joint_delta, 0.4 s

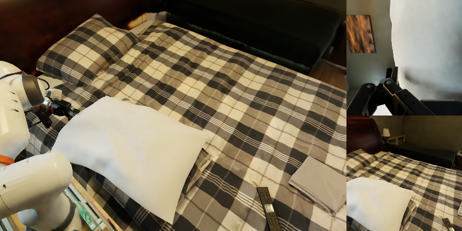R joints 68 73 8 -67 -47 55 67, 292 367 453, 29 -96 -1, -1 1 -100, 75. Camera 117 -393 1230, 48 42 -77, 66 -75 0

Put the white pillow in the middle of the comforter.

R500503500502500500499440
